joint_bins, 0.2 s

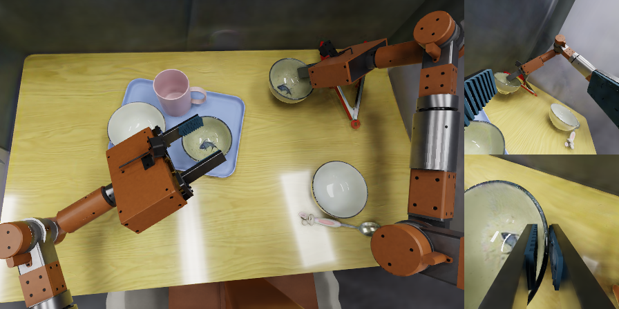R joints -68 119 -80 90 2 -85 146, 588 -146 81, 40 50 -77, 54 -81 -24, 9. L joints -74 -110 79 -117 -83 81 59, 367 109 214, 44 -88 16, -84 -34 43, 88. Camera 207 105 629, 30 -9 -95, -8 -99 7

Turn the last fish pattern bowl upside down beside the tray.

115 124 106 159 149 118 112 0 128 128 128 128 128 128 128 255
